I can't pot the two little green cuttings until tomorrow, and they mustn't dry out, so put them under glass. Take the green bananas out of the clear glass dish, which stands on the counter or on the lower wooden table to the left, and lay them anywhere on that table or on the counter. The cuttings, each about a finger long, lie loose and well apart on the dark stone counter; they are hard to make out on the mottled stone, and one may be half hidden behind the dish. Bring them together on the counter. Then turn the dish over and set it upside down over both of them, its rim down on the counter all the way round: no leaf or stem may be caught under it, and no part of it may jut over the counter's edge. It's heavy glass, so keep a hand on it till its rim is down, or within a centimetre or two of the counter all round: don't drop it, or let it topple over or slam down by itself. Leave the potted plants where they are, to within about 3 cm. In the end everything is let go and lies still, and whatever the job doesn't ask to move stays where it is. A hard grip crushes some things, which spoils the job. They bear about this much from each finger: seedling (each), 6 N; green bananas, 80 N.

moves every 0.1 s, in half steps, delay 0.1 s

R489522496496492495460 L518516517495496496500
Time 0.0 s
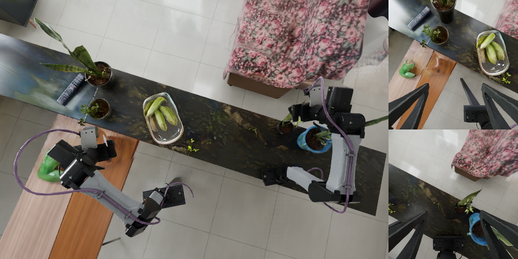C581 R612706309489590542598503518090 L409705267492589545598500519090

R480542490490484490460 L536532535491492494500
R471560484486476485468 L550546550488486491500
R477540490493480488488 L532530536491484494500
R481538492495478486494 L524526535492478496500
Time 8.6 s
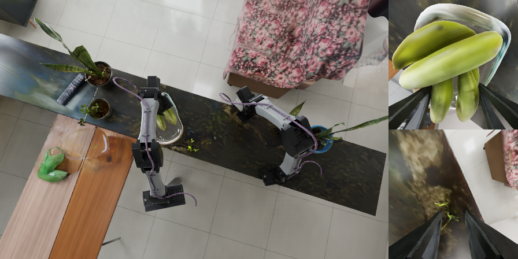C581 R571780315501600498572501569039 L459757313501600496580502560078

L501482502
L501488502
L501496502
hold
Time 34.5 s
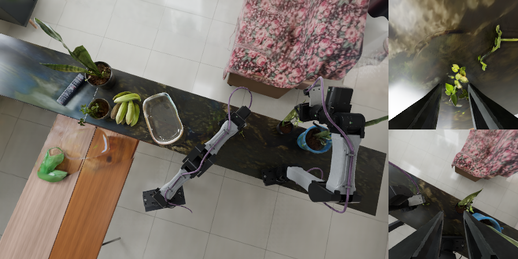C581 R612706309489590542598504519034 L545779293498600499544500410044

hold
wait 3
L500478500
L502458499
L500410500
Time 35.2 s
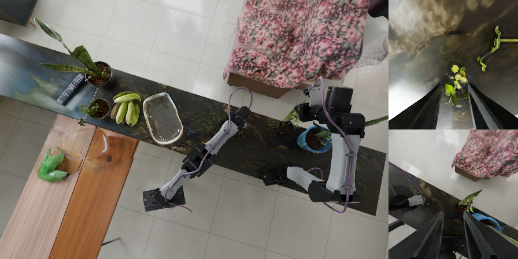C581 R612706309489590542598504519034 L545778293498600499544500410044

L500366503503498498500
L471372502504488495500
L436396495501478494500
L417420490499472496500
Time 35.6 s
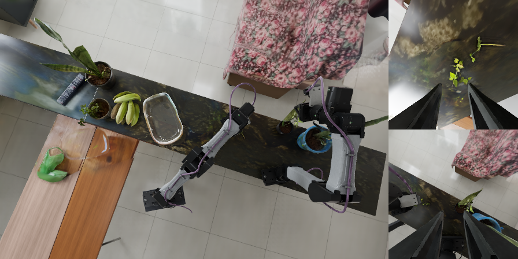C581 R612706309489590542598504519034 L544764293500600500545500411044

L410444503500462493488
L411462512503458490488
L424476512503460488493
L429476516506460485500
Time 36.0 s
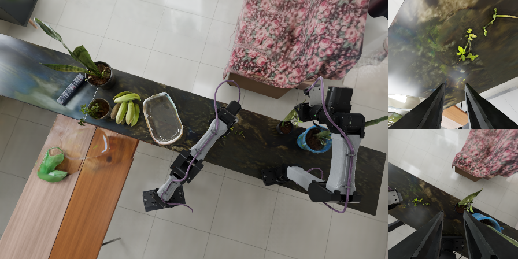C581 R612706309489590542598504519034 L529759292499600497558498419033

L430474520510458483500
L434472519510460483500
L433472521510460483500
L430474520508458484500
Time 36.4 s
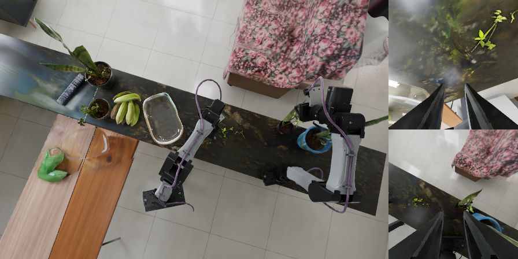C581 R612706309489590542598504519034 L515759292504600498574496433033

L433476518508462484500
L429476519506460485500
L428476517506460485500
L432478516506462485500
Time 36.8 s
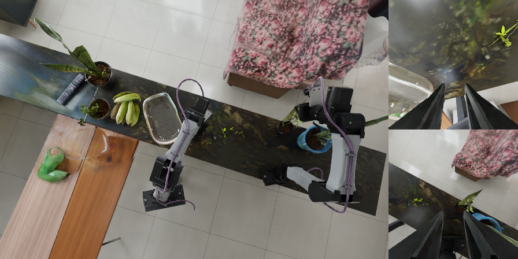C581 R612706309489590542598504519034 L502759293509600499585492448033

L428478514505462486500
L425478514505460486500
L430480513505462486500
L425480514505462486500
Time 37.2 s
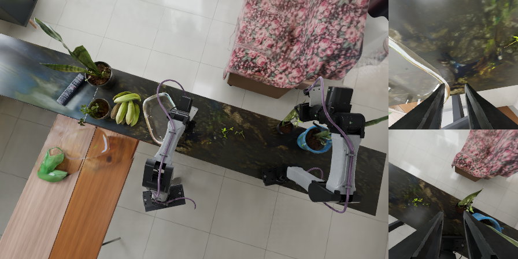C581 R612706309489590542598504519034 L491758294512599500592489463033

L424480512504462485500
L430480513505464486500
L426480511503464488500
L426480511502462486500
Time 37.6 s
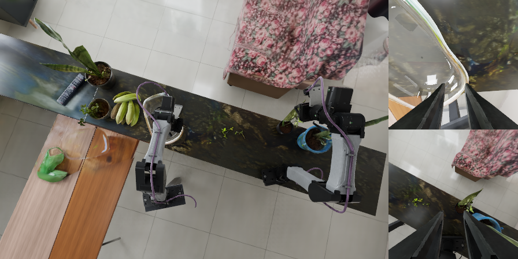C581 R612706309489590542598504519034 L478758295517599502597484481033

L429480509502464486500
L425480507500464487500
L425480507499464486500
L430482507498466487500
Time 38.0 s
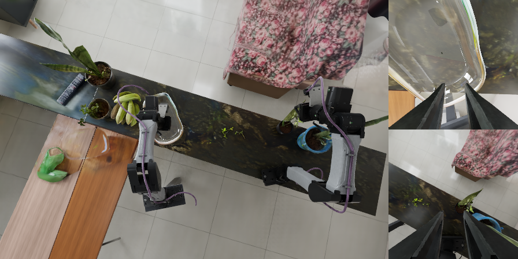C581 R612706309489590542598504519034 L465758296521598505598479498033

L427482510498464487500
L431488512496466488500
L439494509493468488500
L451496505493474488500
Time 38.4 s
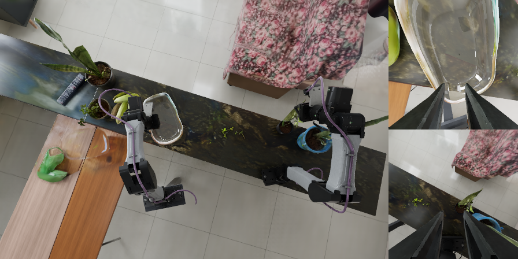C581 R612706309489590542598504519034 L452756297524597509596475515033

L464500505494478489500
L474502505496482491500
L478504507496482491500
L480504507497484492500
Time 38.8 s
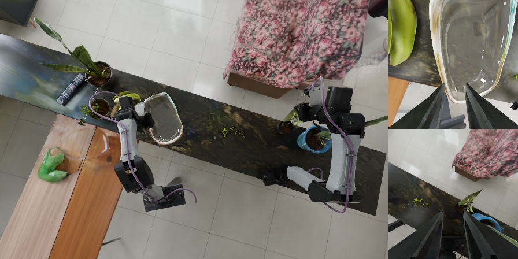C581 R612706309489590542598504519034 L446758298526596509593472525033

L480502507497484492500
L480502507498486494500
L480502510500486493500
L480502510500486493500
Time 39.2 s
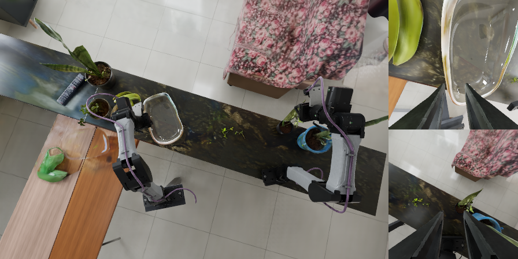C581 R612706309489590542598504519034 L443759298527596508591471530033

L483500510500488493500
L488496511499490496500
L493494510500492497500
L496492508500494497500
